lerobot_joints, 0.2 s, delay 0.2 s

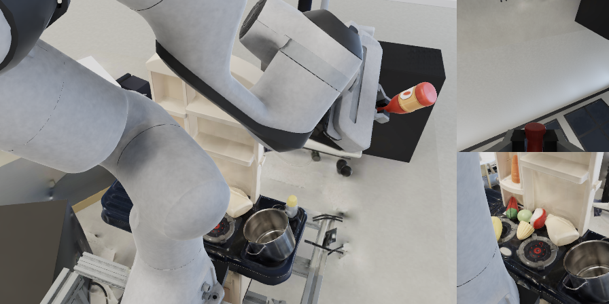R joints -38 -38 -16 -168 -104 157 3, 255 -295 309, 27 -76 -60, 92 2 38, 12. Camera -337 -205 732, 69 21 -70, 29 -96 0
{"j1.pos": -37.5, "j2.pos": -37.9, "j3.pos": -15.8, "j4.pos": -168.0, "j5.pos": -103.7, "j6.pos": 157.2, "j7.pos": 2.7, "grip.pos": 16}

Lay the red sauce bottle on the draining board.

{"j1.pos": -33.3, "j2.pos": -56.1, "j3.pos": 4.6, "j4.pos": -171.7, "j5.pos": -67.4, "j6.pos": 131.6, "j7.pos": 4.0, "grip.pos": 7}
